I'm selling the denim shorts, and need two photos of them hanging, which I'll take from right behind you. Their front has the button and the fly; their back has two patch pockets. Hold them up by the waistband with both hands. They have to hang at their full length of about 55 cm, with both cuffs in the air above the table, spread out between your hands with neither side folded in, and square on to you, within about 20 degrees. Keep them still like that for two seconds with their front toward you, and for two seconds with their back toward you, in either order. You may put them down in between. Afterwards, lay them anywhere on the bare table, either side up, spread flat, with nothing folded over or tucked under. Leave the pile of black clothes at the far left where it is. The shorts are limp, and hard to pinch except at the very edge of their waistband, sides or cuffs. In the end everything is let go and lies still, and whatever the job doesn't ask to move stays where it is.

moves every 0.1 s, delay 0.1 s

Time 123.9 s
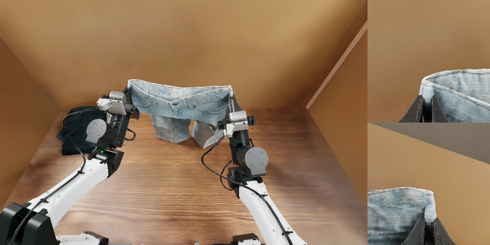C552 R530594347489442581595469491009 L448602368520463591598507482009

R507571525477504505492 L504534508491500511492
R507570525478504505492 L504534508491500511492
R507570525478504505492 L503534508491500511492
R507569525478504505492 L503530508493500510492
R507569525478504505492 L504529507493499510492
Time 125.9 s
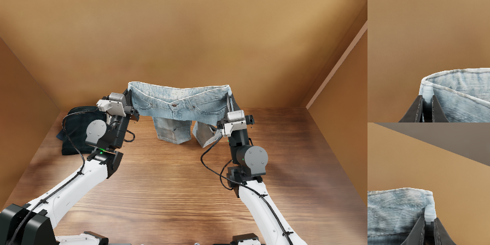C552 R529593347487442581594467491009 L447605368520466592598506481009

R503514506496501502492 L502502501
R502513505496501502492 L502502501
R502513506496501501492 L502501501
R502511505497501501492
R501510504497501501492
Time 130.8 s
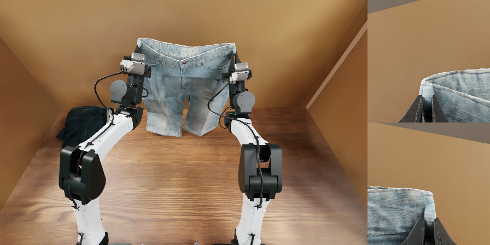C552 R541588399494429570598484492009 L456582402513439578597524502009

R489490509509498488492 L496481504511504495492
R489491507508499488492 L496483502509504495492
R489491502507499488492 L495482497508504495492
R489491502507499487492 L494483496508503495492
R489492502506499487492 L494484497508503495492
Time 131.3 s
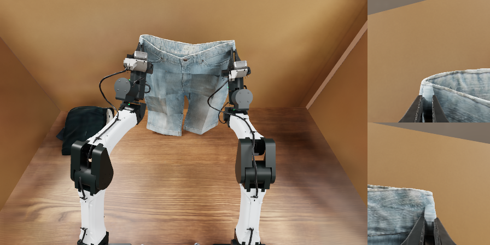C552 R542588404494426567598484492009 L457582407514435575597524503009

R488493503506499487492 L494486499507503495492
R489493503506499487492 L494486499507503495492
R489494503506499487492 L493487499507503495492
R489494501506499487492 L493487498506503495492
R488493499505499487492 L493487495506503495492
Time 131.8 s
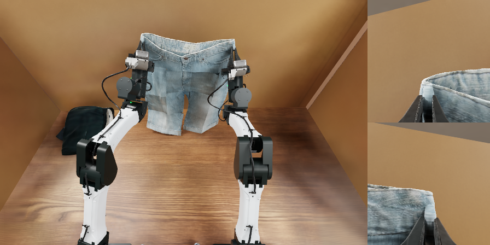C552 R543589407494424565598485491009 L458582409514433573597523503009

R488493497505499487492 L492487494505503495492
R488492496505499487492 L492487494505503494492
R489492496505500487492 L491487493505503494492
R489492496505500488492 L491488494504503494492
R489493495504500489492 L491489494504502495492
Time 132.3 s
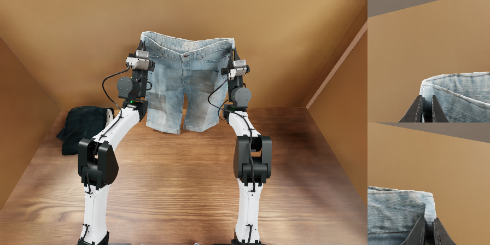C552 R542589408492424564598483492009 L458582409514431571597523503009

R490493495503500490492 L493490494503502495492
R492494495503499492492 L496491495502502496492
R494494495503499495492 L498491495502502496492
R496494496502499497492 L499492495502501497492
R497494496 L499493496
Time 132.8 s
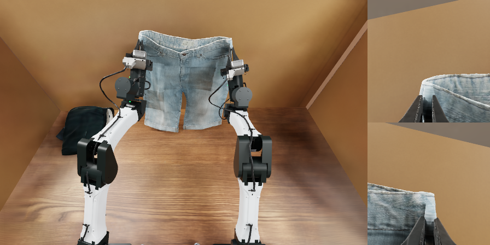C552 R540589408486424564597476492009 L456581409514430570598521501009

R497495496 L500493496
R498495496 L500494496
R498495496 L499494496
R498495497 L500495496
R498495497 L500495496
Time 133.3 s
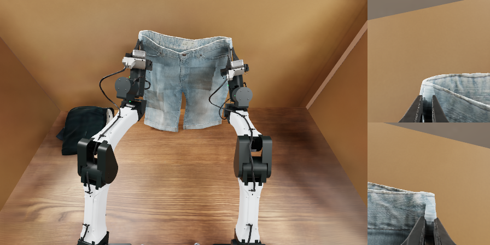C552 R540589407485424563596475492009 L456580409514430570598520501009

R499496497 L500495497
R499496497 L499495497
R499496498 L498495497
R499496498 L498495497
R500496498 L499496498
R500497498 L499496497
R500497498 L499496498
R500497498 L499496498
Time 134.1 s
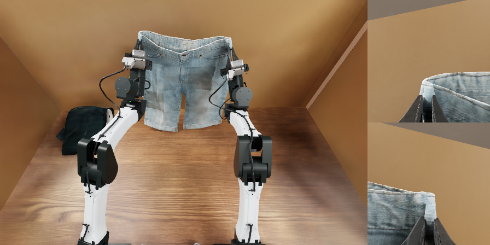C552 R540588407485424563596475492009 L456580409513430570598520502009

R500497498 L499496498
R500497498 L500497498
R500497498 L500497498
R500497498 L499497498
R500498498 L499497498
R500497498 L500497498
R500498498 L500497498
R500498498 L499497498
R500498499 L499497498
R500498499 L500497498
R500498499 L500498498
R500498499 L500498499
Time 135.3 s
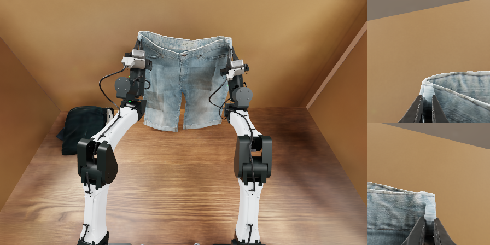C552 R540588407485424563596475492009 L456580409513429570598519502009

R500498499 L500498499
L500498499
L500498499
hold
hold
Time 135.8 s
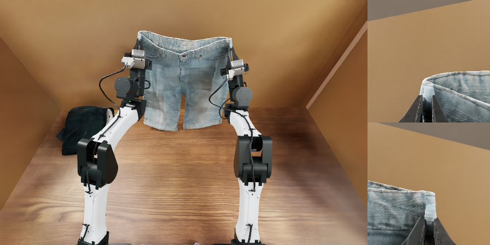C552 R540588407485424563596474492009 L456580409513429569598519502009

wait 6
R499495499501500499492 L499498499
R499491498502500499492 L498497499
R498487497503500499492 L498496499500500499492
R498489498 L499496499
R498490498 L499497500
R499492499502500499492 L499497500
R499490499 L499496499501499501492
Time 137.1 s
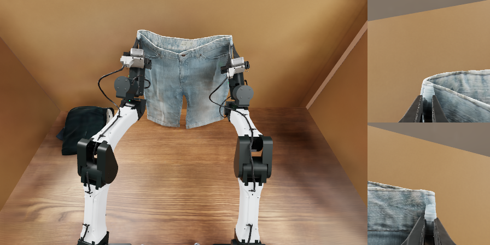C552 R540585406484422561596473491009 L455579409512429569599517501009

R499488498503499499492 L499496499
R499491499 L499498500
R499495501
R499500503 L500503502
R500501502 L501503502
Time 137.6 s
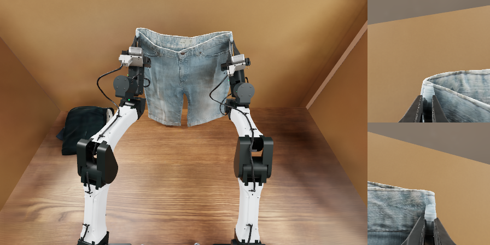C552 R539581405482421559596472491009 L455577408510428568599515501009

R501501503 L501503502
R500502503 L501503502
R500502503 L501503502
R501502503 L501503502
R501503503 L501502502
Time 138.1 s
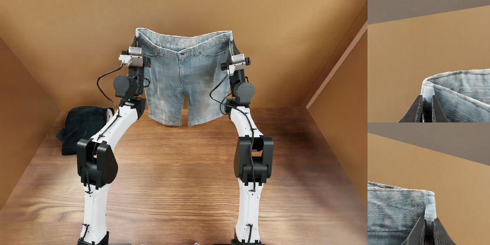C552 R538580405482421558595472491009 L454577408510428568599515501009

R501504504 L501503502
R501505504 L501502502
R501505504 L501502501
R501505504 L501502501
R502504503
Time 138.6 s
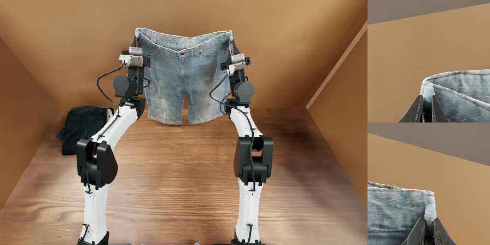C552 R538580405482421558595471492009 L454577408510428569599517502009

R502502502
R501501501
hold
hold
L501502501
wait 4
R500507488 L500508489
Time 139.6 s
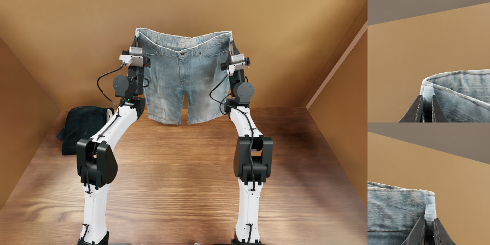C552 R539581406482421559596472492009 L454577408511428569598517502009

R499514476498500500492 L499515477498501499492
R498518465496500500492 L498519467495501499492
R496511456495500499492 L498515460495500499492
R496511456495500499492 L497516462495499498492
R496508454494500499492 L496516463493499498492
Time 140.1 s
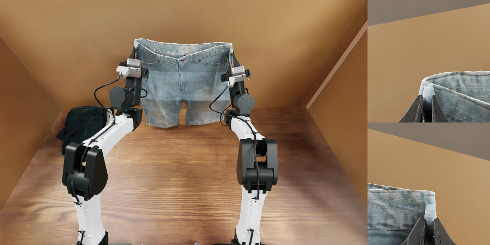C552 R539590395483425563596473493009 L453584396514431571598519499009

R496506451493500499492 L494515462491498498492
R495503450494500499492 L493514462490497497492
R494503450494501499492 L492514463490497496492
R494505455493501499492 L492517468489497496492
R494508461492501499492 L493519475489497497492
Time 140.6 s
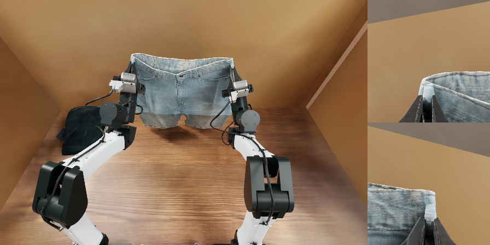C552 R537594379483433572596472496009 L452588380516440578598520496009

R495508467493501499492 L494519480490497497492
R497505476496501499492 L496516488493497497492
R498504479497502500492 L496515491494498497492
R498506480497502500492 L496516493493498497492
R499506479497502500492 L496516492493498497492
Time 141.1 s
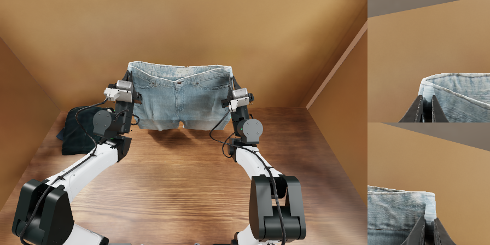C552 R535597372483439577596471499009 L450591373516446583598521495009

R500502479498502500492 L497514492494498496492
R500501480 L497513493495498496492
R500501481499502500492 L496513494495498496492
R500503482498502500492 L497514494494498497492
R500502482 L497514494494498497492
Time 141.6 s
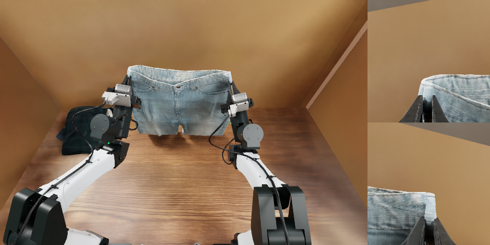C552 R534598368483442580596472500009 L450592370516450585598520494009

R500500484 L497511496496498497492
R501499487 L497511499497498497492
R501500489 L498512501496497497492
R501501490 L498512501496498497492
R501500490 L498512501497498497492
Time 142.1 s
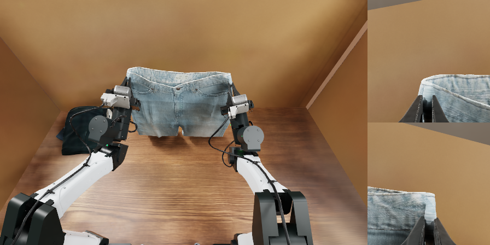C552 R534598366484442580596471499009 L450592369516450585598520493009

R501500490 L498511501497498497492
R501499491 L498509502497498497492
R501497494 L498505501498498498492
R501498497 L499503501
L499502501
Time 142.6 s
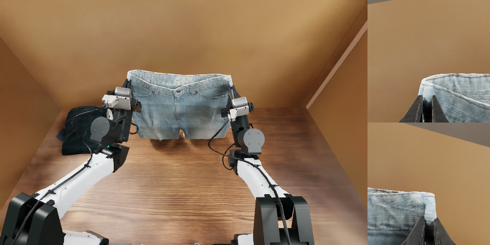C552 R534598364484442580595470498009 L449595369513452587598518495009

hold
hold
hold
R499509491496501501492 L499511497497502500492
R498519483493503501492 L498521494494503500492
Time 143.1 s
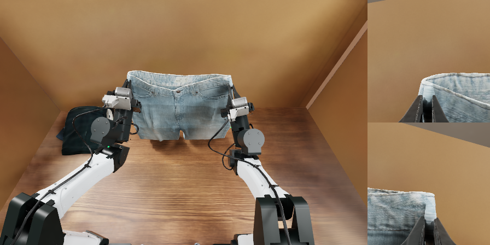C552 R534600363485443581596471498009 L449596369513453588598518495009

R497527476491505501492 L497529491491505500492
R497528475491506501492 L499531490490507500492
R498528476491506501492 L499530491491508500492
R498529477491507501492 L500531493491509500492
R498531478490507501492 L500533495490510500492
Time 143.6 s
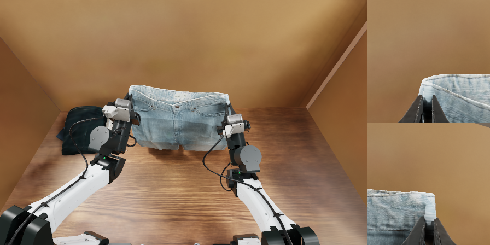C552 R531612352490456589596471496009 L448609365518467593598518488009

R499533478490508501492 L501535496489510500492
R501522486493507501492 L502524497493509500492
R501524487493507501492 L503525498493509500492
R499530485491508502492 L502530499492509501492
R498537481489509502492 L502539500489510501492
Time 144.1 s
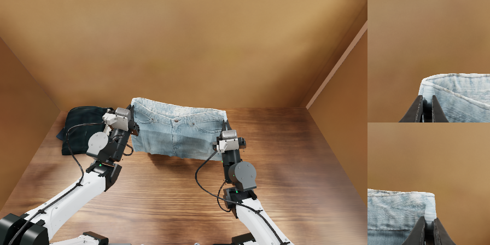C552 R529624343498467594596472493009 L447621363526479594596517478009

R501527488492507501492 L502528500492509500492
R502527490493508501492 L504528502492510500492
R500532489492509502492 L503533503492510501492
R497541485490509502492 L502544505489510502492
R500530490492508501492 L503536506491508501492
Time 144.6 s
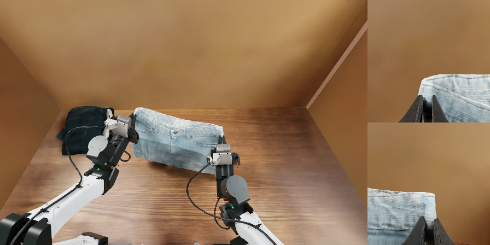C552 R527637336507478597596474488009 L447634363535490593593517467009

R501530492493508501492 L504536508492509500492
R499533492493508501492 L503539509492509500492
R496543491491509501492 L502551511489510501492
R498534495492508500492 L502541508490508501492
R499534495492508501492 L503539508491508501492
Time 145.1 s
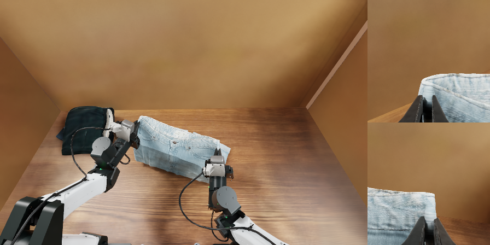C552 R525650332516487598595474481009 L447647366543500590589515458009

R498537494493508502492 L503540509492509501492
R496548493491509502492 L503552511490510502492
R497539495492507501492 L504543508491509502492
R500545494489508501492 L507543506491510502492
R501548492489507501491 L509546506490510503492
